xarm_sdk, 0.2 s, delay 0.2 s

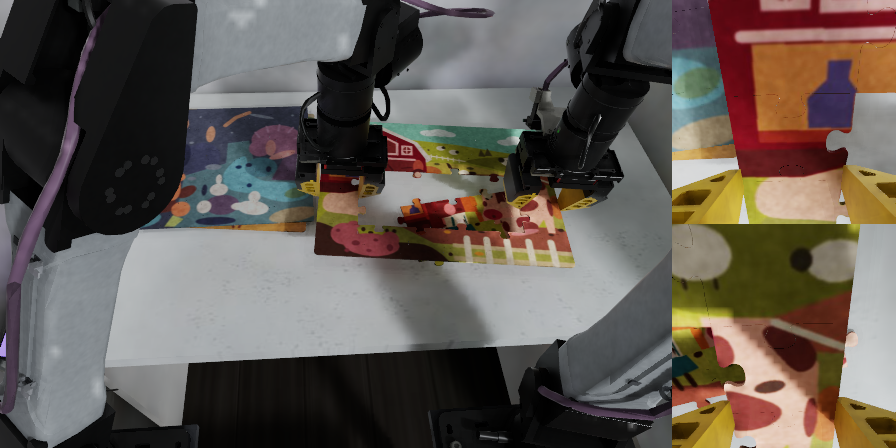R 271 -299 65, -1 0 -100, -12 -99 0, 50. L 303 -42 64, 0 0 -100, -10 -99 0, 50. Camera -74 1 539, 56 -6 -83, -7 -100 3
right.set_servo_cartesian([271.1, -298.8, 64.6, -179.9, 0.6, -6.7])
right.set_gripper_position(448)
left.set_servo_cartesian([302.6, -42.0, 64.2, -179.8, 0.3, -5.8])
left.set_gripper_position(450)

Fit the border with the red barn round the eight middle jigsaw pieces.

right.set_servo_cartesian([296.5, -342.2, 56.6, -179.7, -1.5, 3.9])
right.set_gripper_position(350)
left.set_servo_cartesian([281.1, -86.6, 63.4, -179.6, -1.6, 4.9])
left.set_gripper_position(351)
